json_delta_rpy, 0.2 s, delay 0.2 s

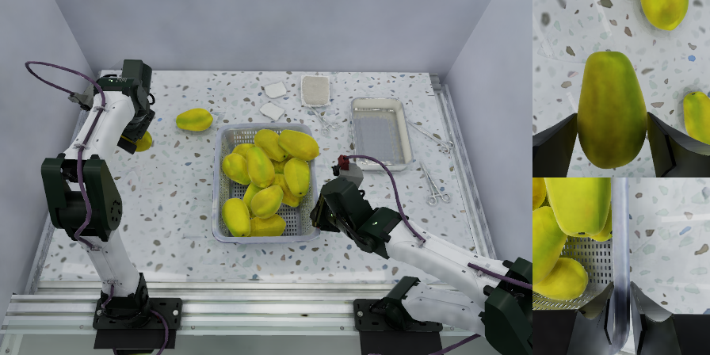R 221 -119 96, 65 26 -71, 2 -94 -33, 14. L 408 346 149, 26 49 -83, 94 -33 10, 67. Camera -159 7 962, 49 0 -87, 1 -100 0

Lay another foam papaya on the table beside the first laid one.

{"right": {"grip": 0.00}, "left": {"position": {"x": 7.2, "y": 24.7, "z": -11.9}, "rotation": {"roll": 0.7, "pitch": -1.1, "yaw": 4.4}, "grip": 0.42}}
